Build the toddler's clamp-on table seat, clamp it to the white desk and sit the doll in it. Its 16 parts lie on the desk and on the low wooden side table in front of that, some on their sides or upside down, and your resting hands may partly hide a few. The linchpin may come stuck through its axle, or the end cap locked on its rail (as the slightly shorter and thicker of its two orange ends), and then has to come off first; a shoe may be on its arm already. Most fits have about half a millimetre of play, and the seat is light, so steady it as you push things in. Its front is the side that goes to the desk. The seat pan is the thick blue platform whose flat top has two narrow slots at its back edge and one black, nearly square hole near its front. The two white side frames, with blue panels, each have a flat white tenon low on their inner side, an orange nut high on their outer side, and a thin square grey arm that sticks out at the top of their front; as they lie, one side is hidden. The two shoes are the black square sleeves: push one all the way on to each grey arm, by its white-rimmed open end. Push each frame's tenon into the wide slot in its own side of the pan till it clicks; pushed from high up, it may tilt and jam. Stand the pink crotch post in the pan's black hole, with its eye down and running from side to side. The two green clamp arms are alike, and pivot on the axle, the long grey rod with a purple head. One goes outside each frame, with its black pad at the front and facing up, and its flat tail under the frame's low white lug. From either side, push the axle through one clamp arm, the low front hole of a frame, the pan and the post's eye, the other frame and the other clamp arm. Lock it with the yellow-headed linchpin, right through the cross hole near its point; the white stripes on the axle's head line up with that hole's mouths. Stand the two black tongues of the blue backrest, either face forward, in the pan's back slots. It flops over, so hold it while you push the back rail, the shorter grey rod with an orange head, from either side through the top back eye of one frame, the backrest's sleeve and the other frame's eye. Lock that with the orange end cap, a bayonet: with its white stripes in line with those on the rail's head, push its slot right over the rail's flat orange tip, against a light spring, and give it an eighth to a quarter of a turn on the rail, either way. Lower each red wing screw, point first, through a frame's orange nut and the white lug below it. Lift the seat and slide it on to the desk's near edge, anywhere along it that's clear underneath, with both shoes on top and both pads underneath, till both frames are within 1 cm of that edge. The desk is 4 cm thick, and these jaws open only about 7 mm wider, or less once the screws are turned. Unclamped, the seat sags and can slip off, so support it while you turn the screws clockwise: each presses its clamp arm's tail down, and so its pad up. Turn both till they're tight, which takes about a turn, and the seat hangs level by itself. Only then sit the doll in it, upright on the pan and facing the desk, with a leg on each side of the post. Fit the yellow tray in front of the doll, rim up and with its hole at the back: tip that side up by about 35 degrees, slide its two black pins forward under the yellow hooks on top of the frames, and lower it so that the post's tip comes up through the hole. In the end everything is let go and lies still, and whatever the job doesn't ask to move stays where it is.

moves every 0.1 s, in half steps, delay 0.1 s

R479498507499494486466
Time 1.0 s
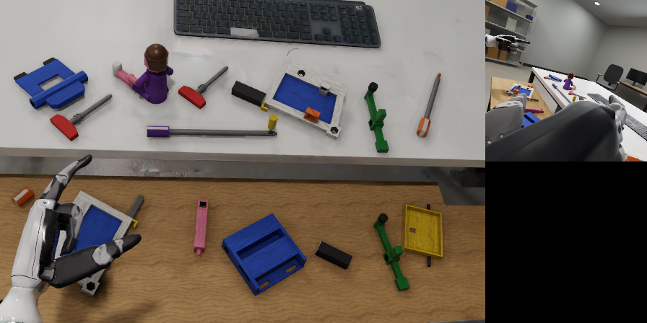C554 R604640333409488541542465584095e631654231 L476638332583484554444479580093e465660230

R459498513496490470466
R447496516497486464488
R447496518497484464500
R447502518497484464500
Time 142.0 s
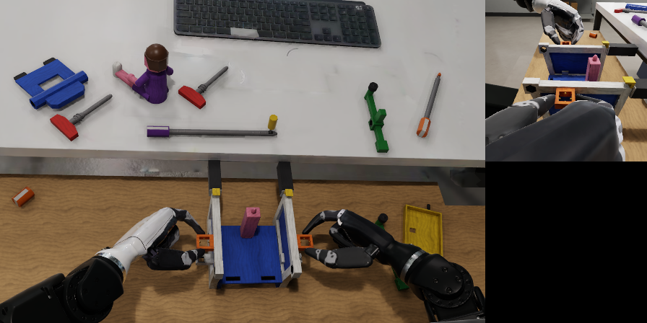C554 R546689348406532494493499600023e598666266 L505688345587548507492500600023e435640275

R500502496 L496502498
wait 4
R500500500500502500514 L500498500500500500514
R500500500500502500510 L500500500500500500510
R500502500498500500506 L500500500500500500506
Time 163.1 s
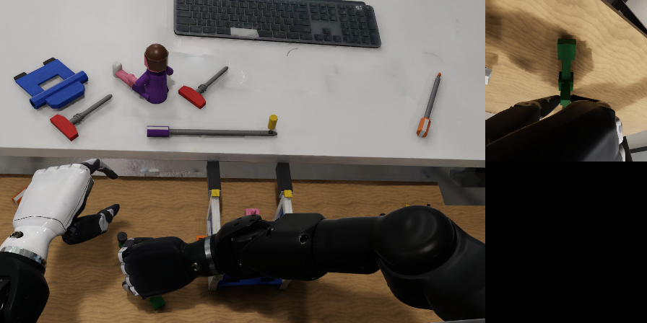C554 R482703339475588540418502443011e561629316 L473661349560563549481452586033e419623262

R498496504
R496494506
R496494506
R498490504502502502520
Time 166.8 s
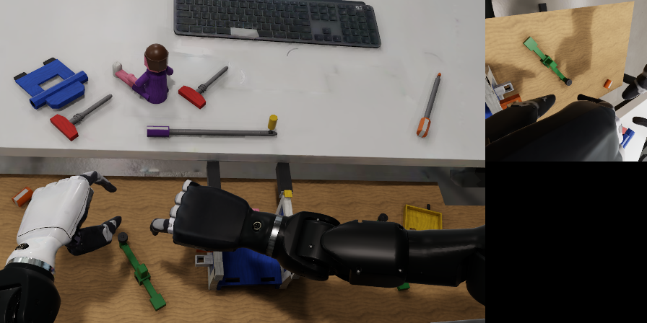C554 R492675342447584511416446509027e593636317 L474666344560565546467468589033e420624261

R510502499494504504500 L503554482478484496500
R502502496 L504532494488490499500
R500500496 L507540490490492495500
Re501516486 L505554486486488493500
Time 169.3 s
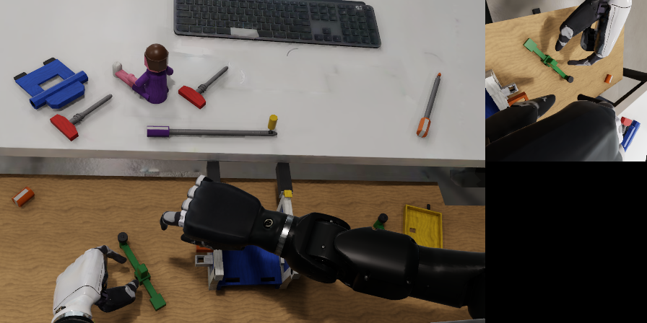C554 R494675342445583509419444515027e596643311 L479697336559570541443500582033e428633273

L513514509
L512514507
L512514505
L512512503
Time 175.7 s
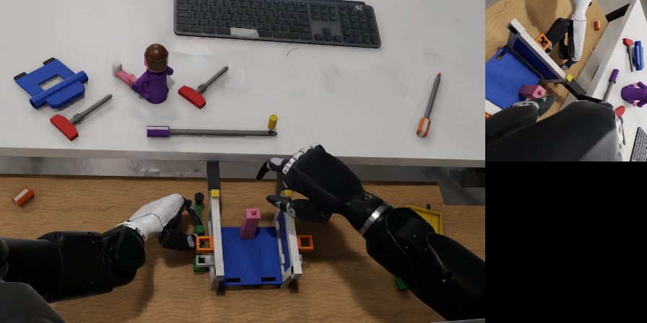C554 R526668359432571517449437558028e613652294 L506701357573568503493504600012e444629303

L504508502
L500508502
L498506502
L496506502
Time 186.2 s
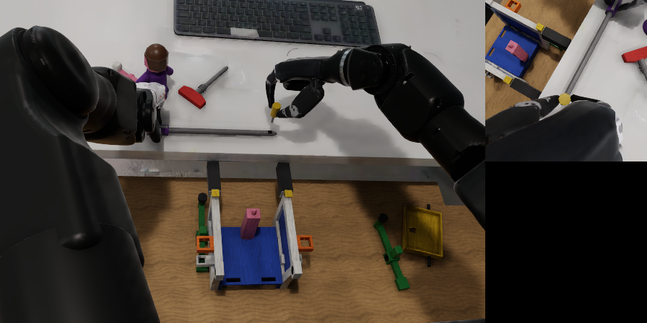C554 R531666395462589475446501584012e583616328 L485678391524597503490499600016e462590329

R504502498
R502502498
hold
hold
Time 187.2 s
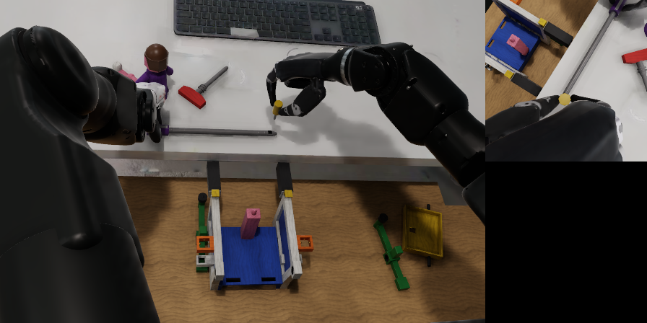C554 R532664395468593481441496580012e588618328 L485678391524597503490499600016e462590329

R520496495529482484493
R518496499531482484493
R518498499531482484493
R516498495529480484493
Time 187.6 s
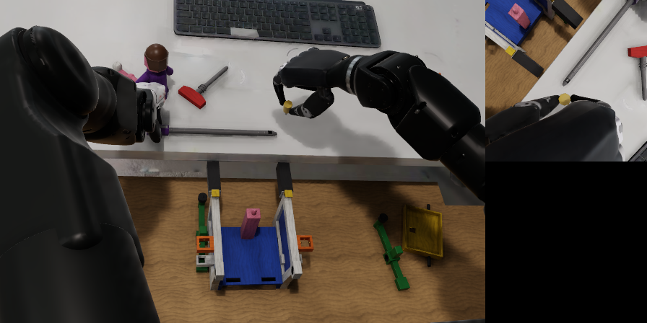C554 R536662395481598499431487571012e596622326 L485678391524597503490499600016e462590329

R518500495529480482493
R516502497531482482493
R514506497531480484493
R514508495529480484493
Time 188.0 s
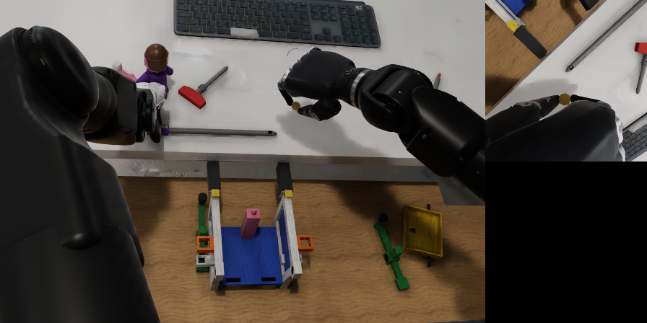C554 R539662395491598518421482559012e602624324 L485678391524597503490499600016e462590329

R519512493529482484493
R517512493529482484493
R517514493527482484493
R516514495527480484493
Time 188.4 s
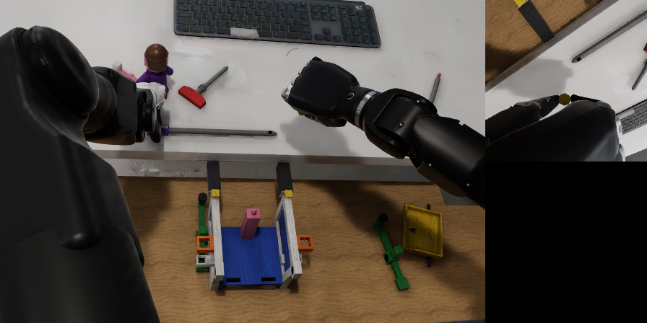C554 R541663394499593538412481544012e608626322 L485678391524597503490499600016e462590329

R516518495529480484493
R516520495529482484493
R517526493527482482493
R517526493527482482493
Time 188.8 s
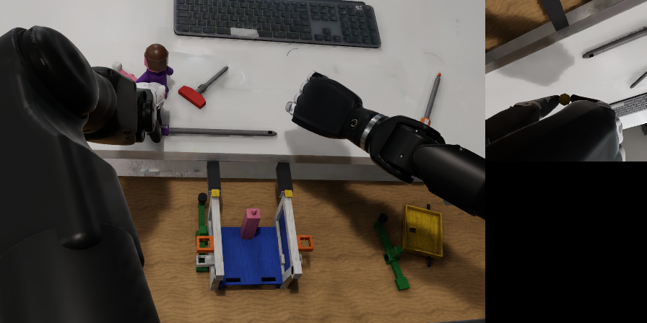C554 R544665394503582557405484528012e612627320 L485678391524597503490499600016e462590329

R517528493527482484493
R517530493527482484493
R517532493525482484493
R516530495521486485493
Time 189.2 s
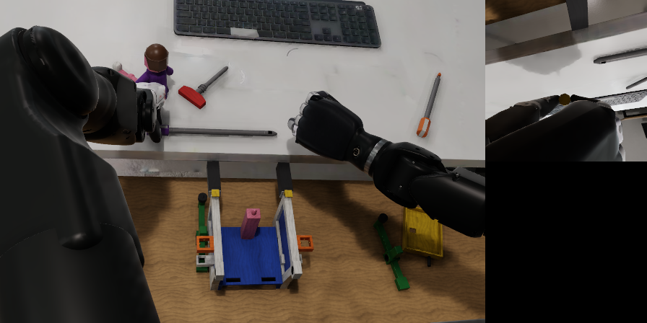C554 R546669393502568573401490513012e615629317 L485678391524597503490499600016e462590329

R512526497517490489493
R506516496508492495493
R502516496508492495493
R502514496515490493493e497522484
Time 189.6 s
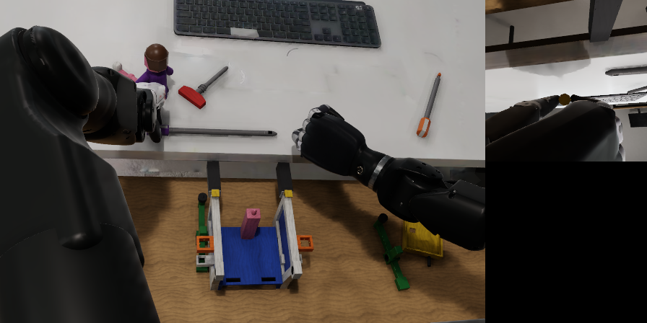C554 R549672393501560580400494506012e616631315 L485678391524597503490499600016e462590329

R504520494515490491493e495528480
R503526492511492493493
R498518494506494496493
R496508496
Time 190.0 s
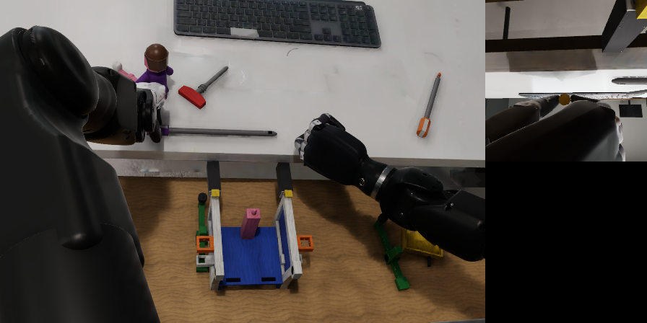C554 R550675393500553585400499501012e616635313 L485678391524597503490499600016e462590329

R494502498
R494502498
R494502498
R496502498
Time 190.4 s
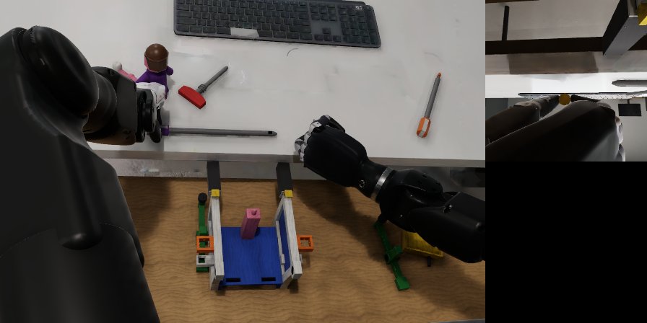C554 R550675393500552585400499500012e616635313 L485678391524597503490499600016e462590329

hold
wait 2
R498508500
R498514500
R498518498
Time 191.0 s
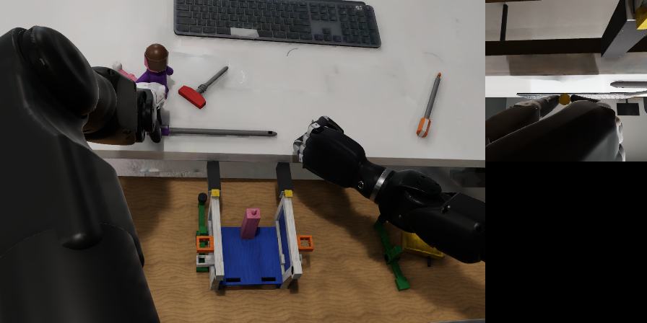C554 R550676393499552586400500499012e615635313 L485678391524597503490499600016e462590329

R500518498
R500512498
R500512498e491520485
R500514498e489522483
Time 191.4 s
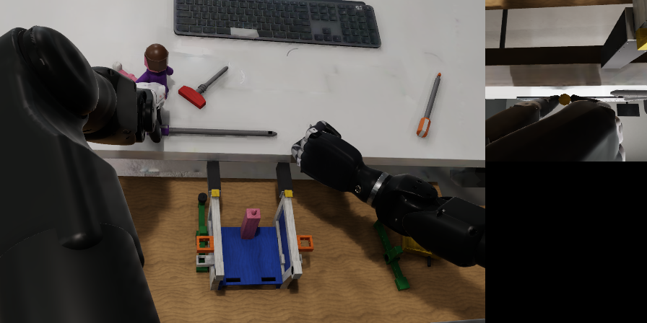C554 R549678393499551586400500499012e614637312 L485678391524597503490499600016e462590329

R502518498
R500512498
R500504500
hold
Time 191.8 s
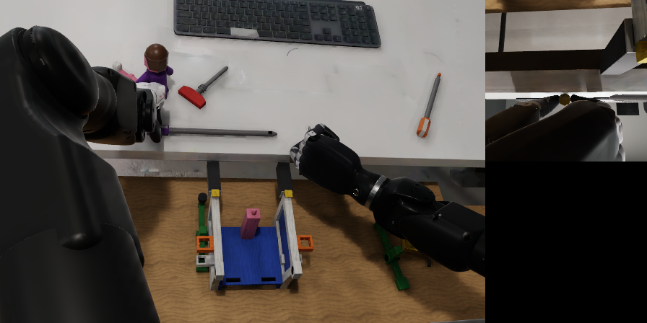C554 R549680392499551586400499499012e612639310 L485678391524597503490499600016e462590329

hold
hold
R502502498498500498514
R502502500498500498510
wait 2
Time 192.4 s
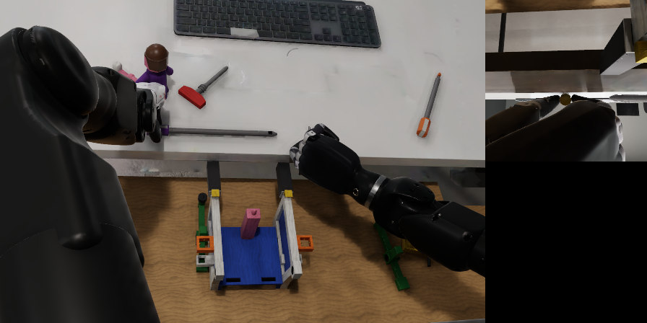C554 R549680392499551586400499499013e612639310 L485678391524597503490499600016e462590329

hold
hold
R500498496500500500514
R498496494500500500514
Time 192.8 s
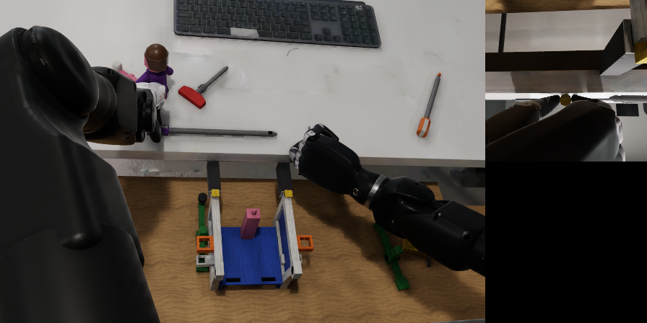C554 R549680392499552586400500499015e612639310 L485678391524597503490499600016e462590329

R505492486500500500508
R508486478
R510486475
R508488476e522512480
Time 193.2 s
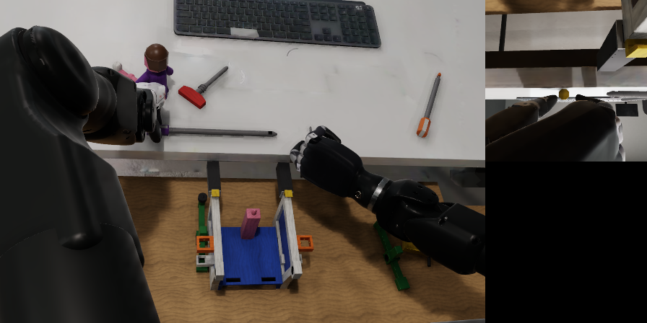C554 R549678390499552586400500499022e615639309 L485678391524597503490499600016e462590329

R503492480e516514479
R503492484
R505492486
R505490488
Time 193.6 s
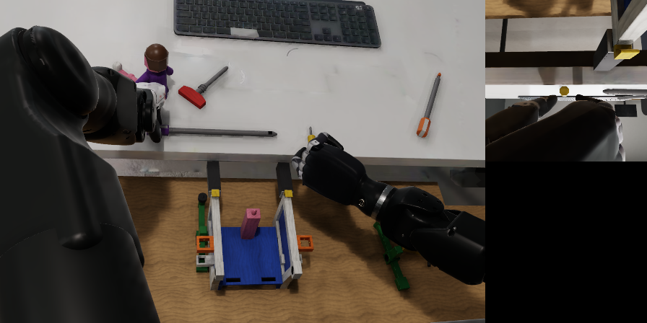C554 R549677385498552585400500498022e618641306 L485678391524597503490499600016e462590329

R507492488
R505492490
R504494496
R504496500
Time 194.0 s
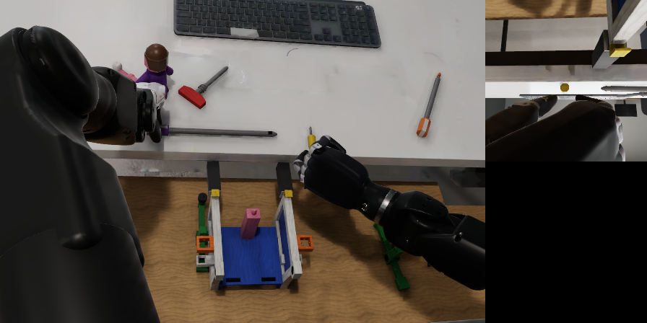C554 R550676383498552585400500498023e620641305 L485678391524597503490499600016e462590329

R504498502
R504498502
R504498502
hold
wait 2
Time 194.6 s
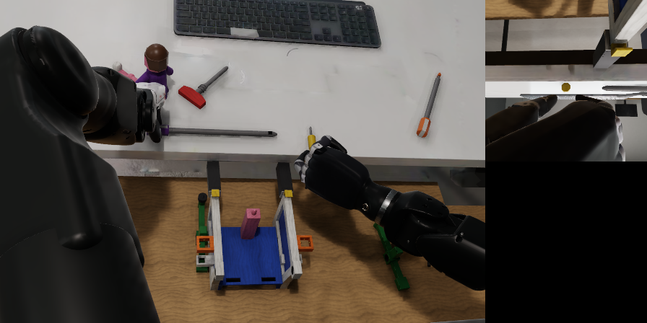C554 R550676383499552585400500499023e620641305 L485678391524597503490499600016e462590329

hold
L500480502
L500460502
L500450504
L495442512
L495462510
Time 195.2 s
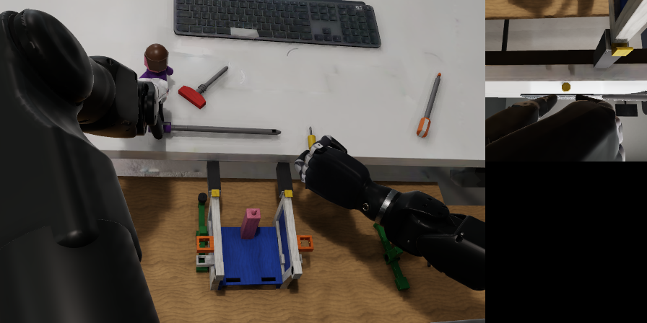C554 R550676383499552585400500499023e620641305 L486673390524597501491501600016e461586328

L495480508
L498492504
L498496504
L496496504
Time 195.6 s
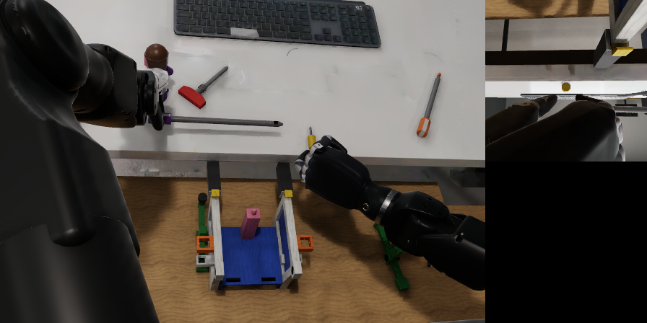C554 R550676383499552585400500499023e620641305 L486669391524597502491500600016e461582328

L496496504
L498496504
hold
hold
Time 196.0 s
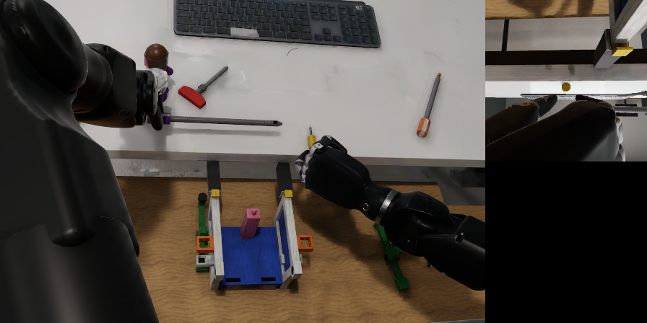C554 R550676383499552585400500499023e621641305 L486669391524597502491500600016e461582328

R500500496491508511509
R502498494482514523509
R505500488480516529505
R505500486480514529500
R503502484478514528500
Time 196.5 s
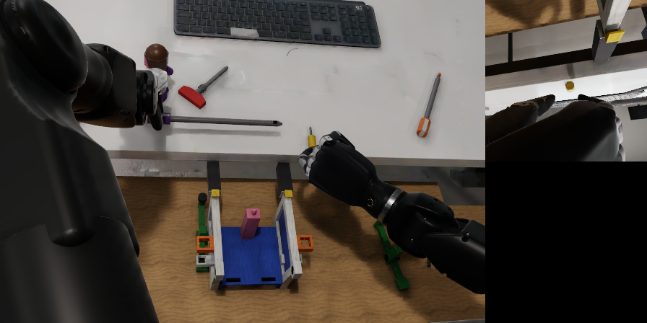C554 R552675382498560580401486509028e621643302 L486669391524597502491500600016e461582328

R505500486480514529500
R503498484480514529500
R505500482478514528500
R503498480478512528500
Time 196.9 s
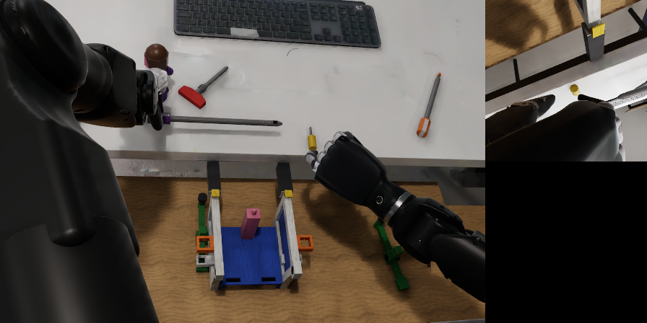C554 R553675380493571570407470522028e622646298 L486669391524597502491500600016e461582328

R503496480480512529500
R504496478480512529500e498522468
R504496476478512530500
R504496476476510530500
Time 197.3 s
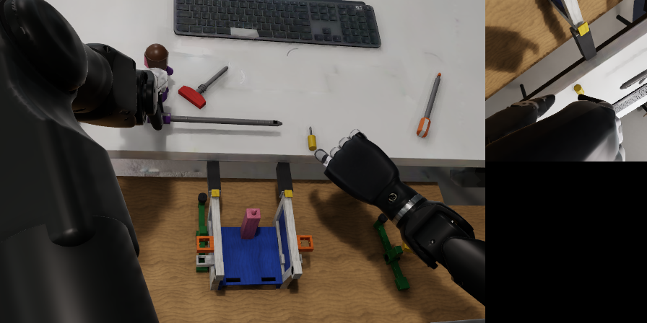C554 R555673377484578561418456535028e622649293 L486669391524597502491500600016e461582328

R502496476478510530500
R504494476478510528500
R502496472476508528500
R502494474478508528500
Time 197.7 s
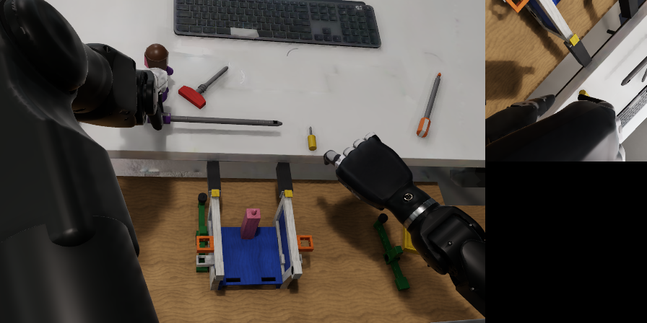C554 R556672372471582549430447549028e623652288 L486669391524597502491500600016e461582328

R504494474478508528500
R502496474476508528500
R504498474476508528500
R502498474476508528500
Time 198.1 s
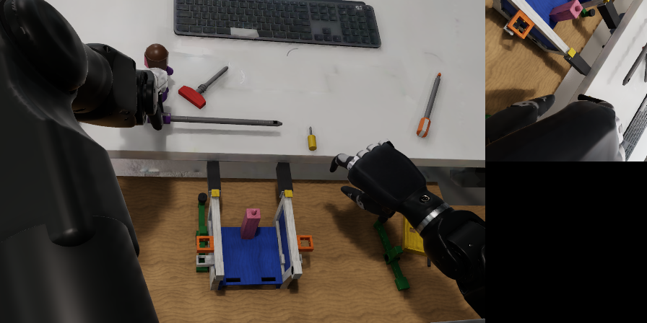C554 R556671367457583537444444561028e623654284 L486669391524597502491500600016e461582328

R502500474474508528500e488518469
R500502474474506528500e484518469
R498504474474506528500
R498506474474506526500
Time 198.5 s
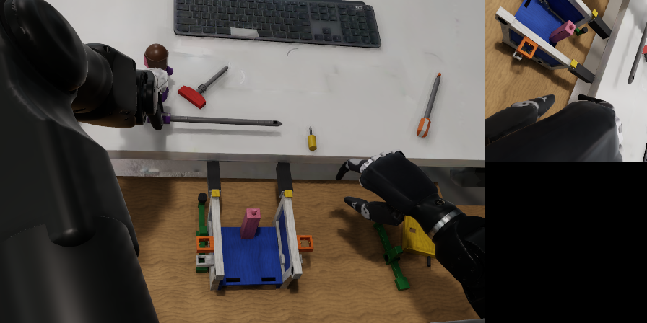C554 R557671362443579525458447574028e622656279 L486669391524597502491500600016e461582328

R498508476474506526500
R498512478472506526500
R500516478472508526500
R497518480472508524500
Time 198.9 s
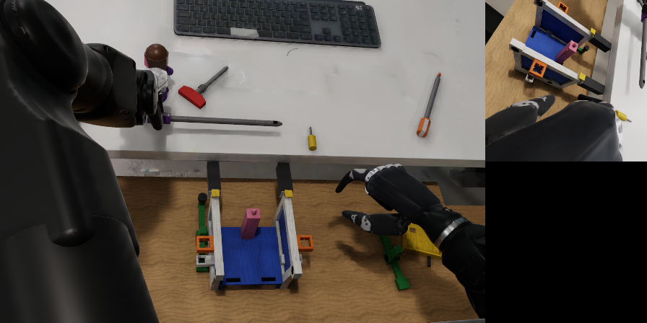C554 R557672357430570513470455584028e620658275 L486669391524597502491500600016e461582328

R495520480470506524500
R495522482470506526500e469516480
R497526484470508524500e467516480
R491528483468508526500
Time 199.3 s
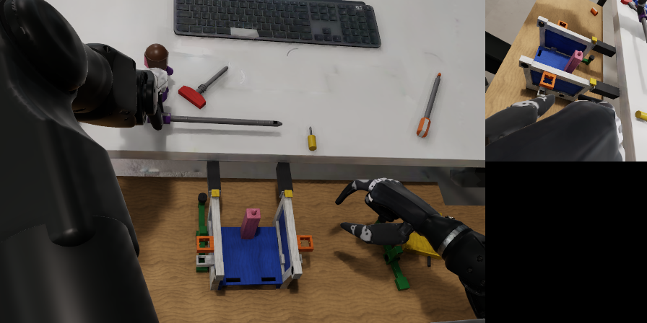C554 R557676354420560503480468593028e617661271 L486669391524597502491500600016e461582328

R489528483470506524500
R493528487472508522500
R493526487475506518500
R493522489479504515500
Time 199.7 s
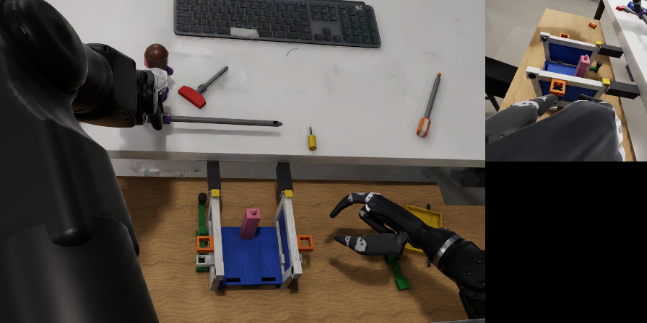C554 R555681351412547496488484598028e613662269 L486669391524597502491500600016e461582328

R492518493485504513500e473508492
R492516493487504511500e471510490
R490514493485504511500
R492514493487504511500
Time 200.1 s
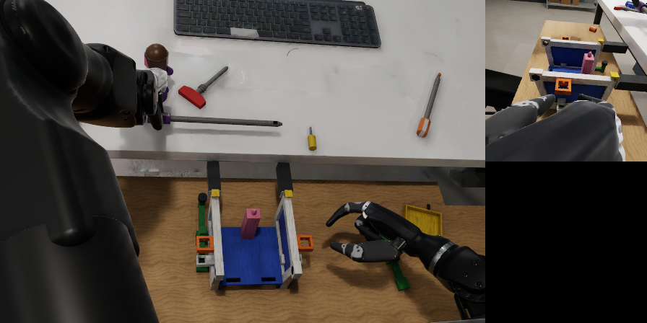C554 R555684349408539494491494599028e609664267 L486669391524597502491500600016e461582328

R492512495487504511500
R494510496491502507500
R496502498
R496500500
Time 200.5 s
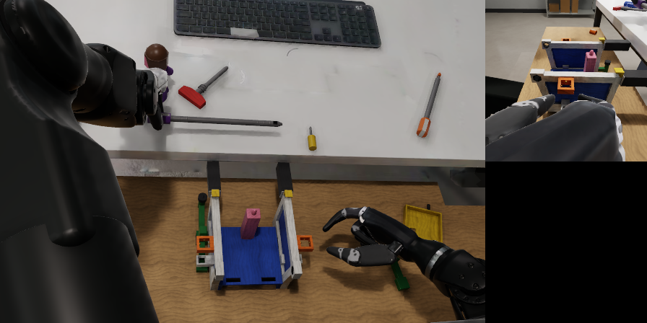C554 R554686349407535493493500600028e608664267 L486669391524597502491500600016e461582328

R496500500
R496500500
R496500500
hold
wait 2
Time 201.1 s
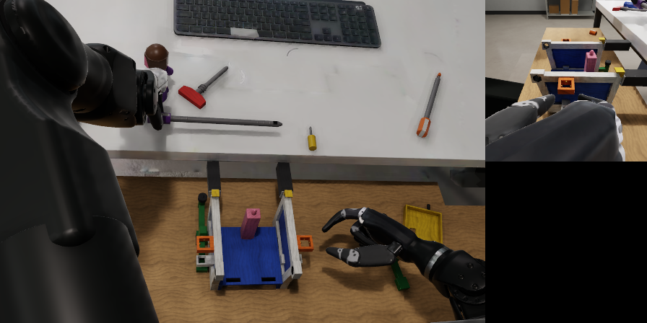C554 R554686348406534493493501600029e607664267 L486669391524597502491500600016e461582328

hold
R488502499
R478506500
R474508500
R478508500
R488504501
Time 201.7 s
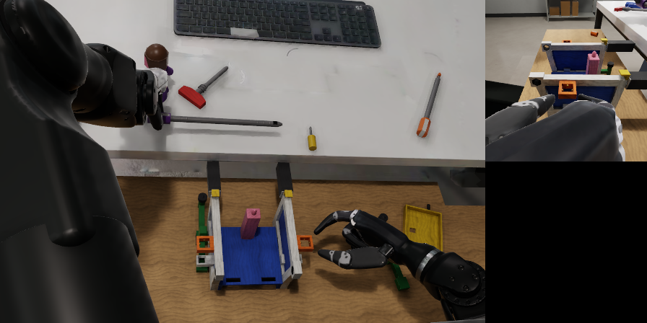C554 R550688348406533493493502600029e605665266 L486669391524597502491500600016e461582328

R490502501e478504496
R488504503e474504496
R482502501
R484504499
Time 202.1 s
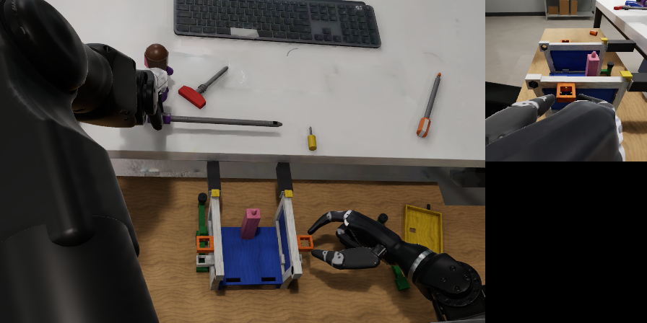C554 R548689348406533493494502600029e602665266 L486669391524597502491500600016e461582328

R492502499502500498494
R494502500502500498494
R498502500502500498472
R498500502502500498474
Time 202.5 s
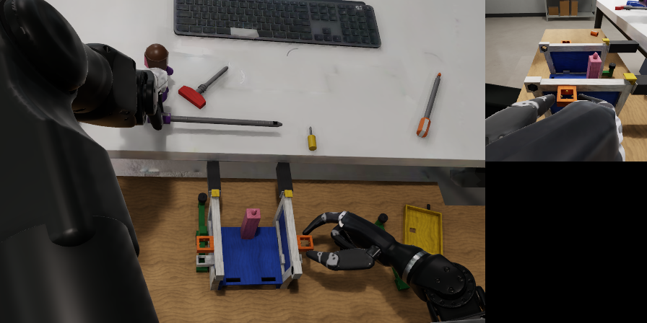C554 R547689348406533493493502600026e600666266 L486669391524597502491500600016e461582328

R500500502502500498482
R500502502502500498482
R500502502500500498482
hold
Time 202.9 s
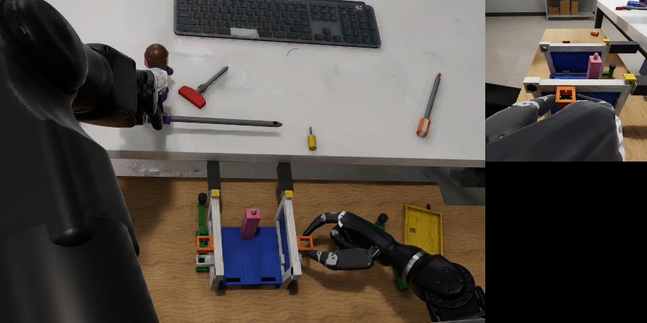C554 R546689348406533493493501600023e600666266 L486669391524597502491500600016e461582328

Re490502497
Re490502497
hold
hold
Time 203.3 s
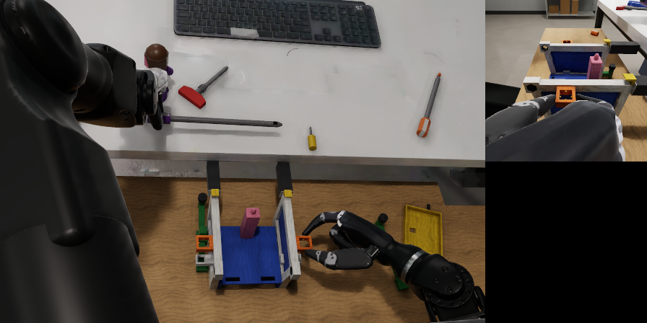C554 R546689348406534493493500600023e599666266 L486669391524597502491500600016e460582328

hold
L473502484498496494490
L448504470497492488490
L436504469495488490490
L432510465497488492490
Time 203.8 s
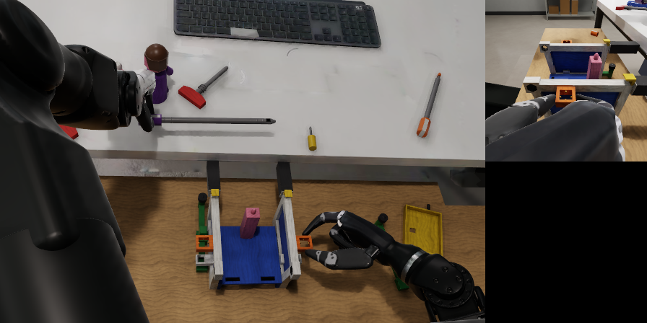C554 R546689348406534493493501600023e599666266 L480669388529596502487502599016e455581326

L437512461497490490490
L442514464497492492490
L440518464498492496490
L441522460498492496490
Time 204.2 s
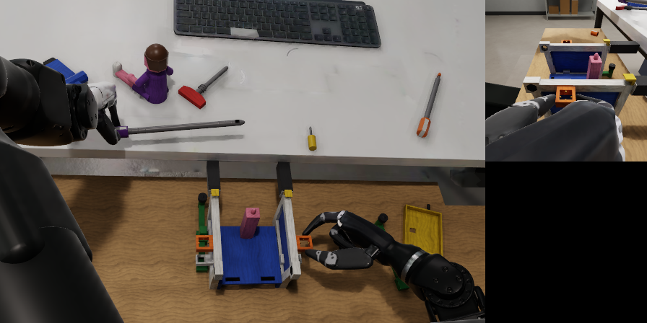C554 R546689348406534493493501600023e599666266 L469671382534594502481505598016e446582320

L447522462498492496490
L445526460498492498490e453522462
L445530456500494498490e453528458
L449530458498492498490
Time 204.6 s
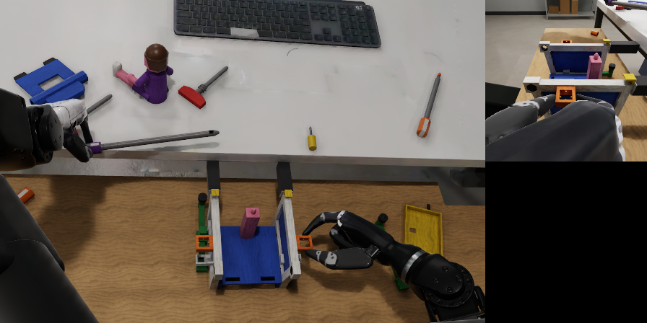C554 R546689348406534493493501600023e599666266 L459674375536593503477505597016e439584315

L451536458
L455540459502498502490
L459538463
L461548455502500504490
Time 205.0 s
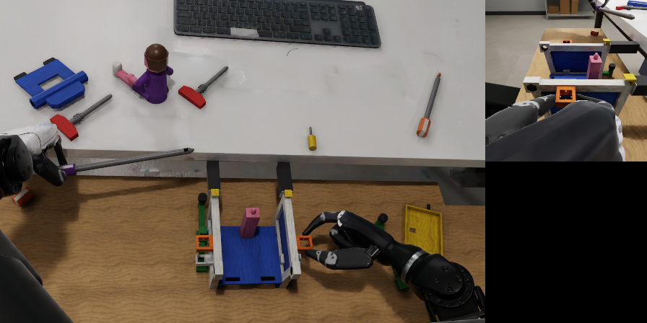C554 R546689348406534493493501600023e599666266 L450681368535593504474505596016e433589310

L465554455504504506490e478544470
L473554456502504506490e480544470
L487560459504506506490
L501564464504510506490
